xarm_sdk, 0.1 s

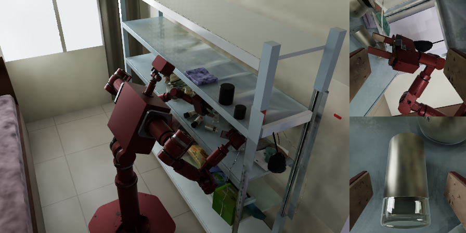R 657 -234 35, 57 45 -69, 61 -79 -1, 63. L 605 -41 148, 24 -97 -3, -31 -11 95, 63. Base. Camera -418 -1362 1245, 41 72 -56, 87 -49 0
right.set_servo_cartesian([657.4, -234.3, 35.1, -179.2, -46.3, 37.2])
right.set_gripper_position(722)
left.set_servo_cartesian([605.2, -40.7, 148.3, 92.1, -18.8, 13.2])
left.set_gripper_position(722)
base.move(0.0, 0.0, 0.0)

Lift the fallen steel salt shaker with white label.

right.set_servo_cartesian([659.4, -229.6, 26.7, -179.5, -44.8, 37.8])
right.set_gripper_position(667)
left.set_servo_cartesian([605.2, -40.6, 148.2, 92.1, -18.8, 13.2])
left.set_gripper_position(716)
